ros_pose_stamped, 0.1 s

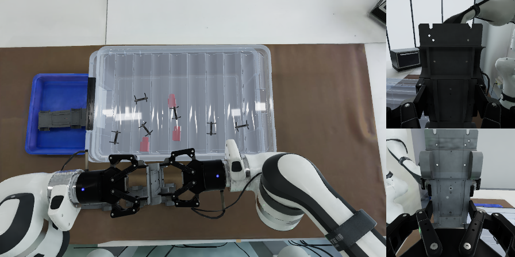R 392 98 329, -7 100 0, 100 7 0, 68. L 392 102 359, 8 -100 0, -100 -8 1, 67. Camera 444 8 858, 14 0 -99, -1 -100 0
right_pose: {position: {x: 0.3921, y: 0.0980, z: 0.3293}, orientation: {x: -0.481, y: -0.517, z: -0.482, w: 0.518}}
right_gripper: {position: 0.0677}
left_pose: {position: {x: 0.3920, y: 0.1022, z: 0.3587}, orientation: {x: 0.519, y: -0.478, z: 0.518, w: 0.483}}
left_gripper: {position: 0.0675}

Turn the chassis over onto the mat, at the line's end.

right_pose: {position: {x: 0.3921, y: 0.0978, z: 0.3288}, orientation: {x: -0.481, y: -0.518, z: -0.482, w: 0.518}}
right_gripper: {position: 0.0279}
left_pose: {position: {x: 0.3920, y: 0.1022, z: 0.3587}, orientation: {x: 0.519, y: -0.479, z: 0.518, w: 0.482}}
left_gripper: {position: 0.0875}
